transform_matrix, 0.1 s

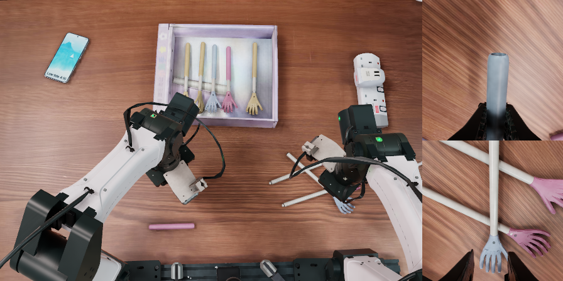R 197 -242 87, -1 0 -100, 70 -71 0, 23. L 230 124 71, -6 0 -100, -62 79 4, 11. Camera 40 30 906, 30 0 -95, -2 -100 -1
right matrix: 0.710 0.704 -0.007 0.197 0.704 -0.710 -0.002 -0.242 -0.007 -0.004 -1.000 0.087; gripper: 0.023
left matrix: -0.785 -0.616 -0.065 0.230 -0.618 0.786 0.001 0.124 0.050 0.041 -0.998 0.071; gripper: 0.011

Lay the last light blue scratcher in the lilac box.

right matrix: 0.711 0.703 -0.015 0.196 0.703 -0.711 -0.003 -0.242 -0.013 -0.009 -1.000 0.086
left matrix: -0.786 -0.617 -0.021 0.237 -0.617 0.787 -0.010 0.122 0.023 0.005 -1.000 0.084; gripper: 0.000
